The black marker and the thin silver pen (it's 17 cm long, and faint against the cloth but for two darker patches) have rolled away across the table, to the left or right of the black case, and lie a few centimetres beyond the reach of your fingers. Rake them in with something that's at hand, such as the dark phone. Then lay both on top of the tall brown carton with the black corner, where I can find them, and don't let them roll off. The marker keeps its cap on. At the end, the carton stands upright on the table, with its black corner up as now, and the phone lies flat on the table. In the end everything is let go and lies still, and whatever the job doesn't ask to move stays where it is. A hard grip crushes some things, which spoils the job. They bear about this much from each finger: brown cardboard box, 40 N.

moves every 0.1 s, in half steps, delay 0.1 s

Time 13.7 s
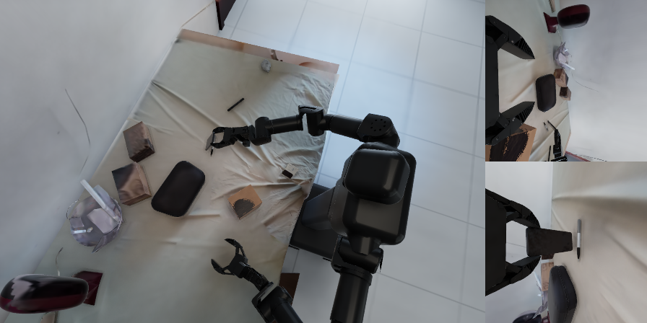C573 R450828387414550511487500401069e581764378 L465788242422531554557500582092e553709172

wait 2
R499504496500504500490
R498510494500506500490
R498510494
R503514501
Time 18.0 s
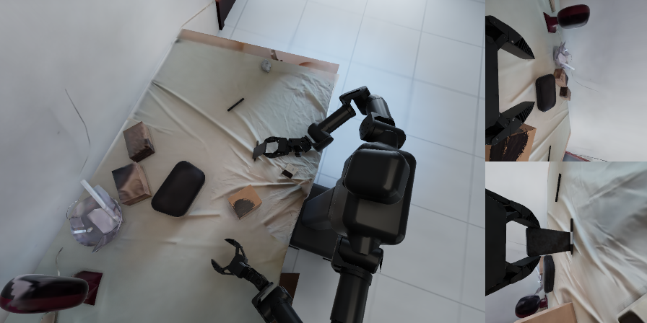C573 R523831374414549513485500401069e642761405 L465788242422531554557500582092e553709172

R497486508500504500490
R494474513500506500490
R477458546501514502490
R462448579501522502490
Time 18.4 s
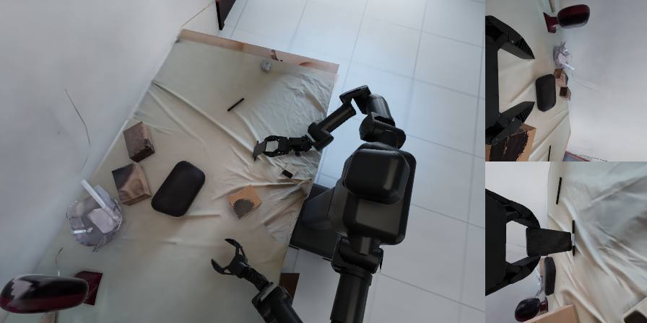C573 R523828376415550517481500402069e642760405 L465788242422531554557500582092e553709172

R446448609501528502490
R439458623501530502490
R435468631501532502490
R437474630501532502490
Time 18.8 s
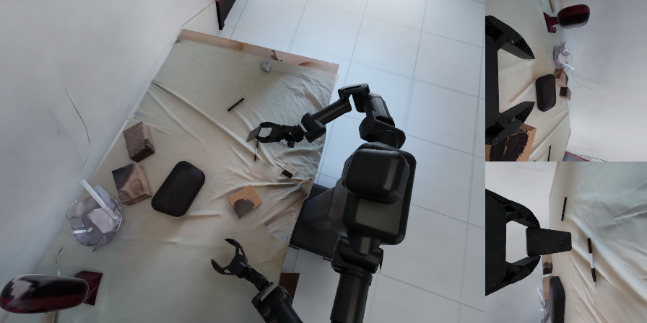C573 R513821398420550533461500408069e637759407 L465788242422531554557500582092e553709172

R438482632501532502490
R438486634500532500490
R440492633500532500490
R438494634499532503490
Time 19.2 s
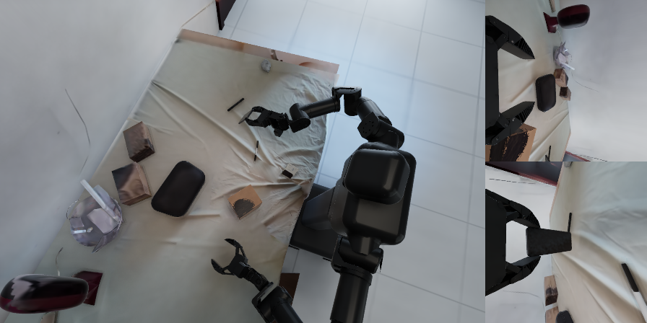C573 R503819421428550548444500417069e628763405 L465788242422531554557500582092e553709172

R440506631499530503490
R440512631500530500490
R453522606500520500490
R464528578500508500490
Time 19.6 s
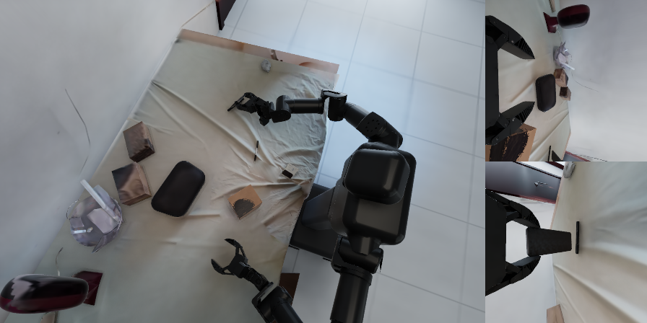C573 R489821450441550563427499432069e607765398 L465788242422531554557500582092e553709172

R484534547
R492526523
R496514506
R498504501
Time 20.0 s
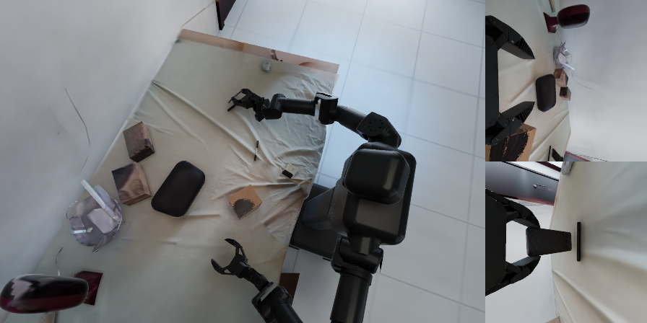C573 R486826459442550565425500434069e597763394 L465788242422531554557500582092e553709172

R496496500
R496496500
R496498500
hold
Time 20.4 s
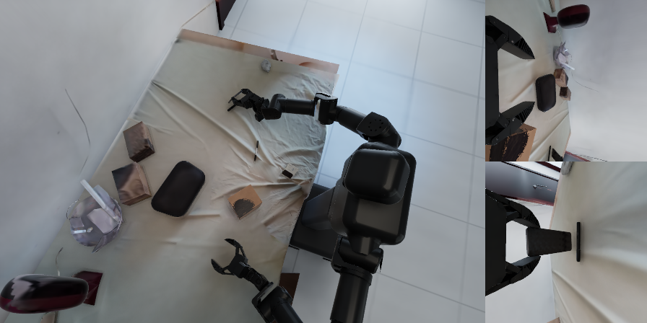C573 R486827459443550565425500434069e596763394 L465788242422531554557500582092e553709172

hold
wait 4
R501506502497502499490
R501512502494502496490
R500508500
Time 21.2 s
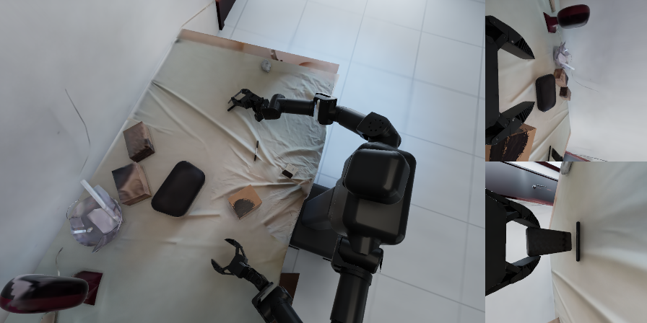C573 R485827459443551565425500434069e595763393 L465788242422531554557500582092e553709172

R501506502
R503512501
R502514499
R500512500
